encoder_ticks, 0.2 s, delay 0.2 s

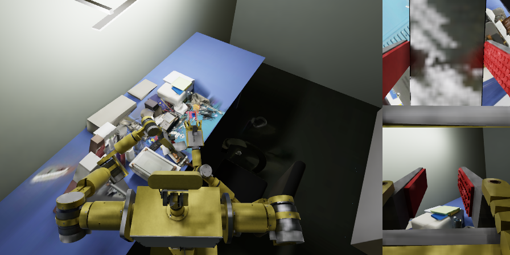R joints -90 109 -150 102 84 48 72, 597 -48 330, 96 10 26, 13 -98 -11, 34. L joints -134 -94 143 -78 -43 87 14, 519 64 65, 6 -38 -92, -95 -29 6, 71. Camera -185 -44 1312, 57 0 -82, 1 -100 1
1021,3291,343,3206,3005,2593,2866,34,520,974,3675,1157,1562,3040,2210,71

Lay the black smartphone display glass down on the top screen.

1021,3291,343,3206,3005,2593,2866,36,525,980,3703,1137,1578,3053,2252,60
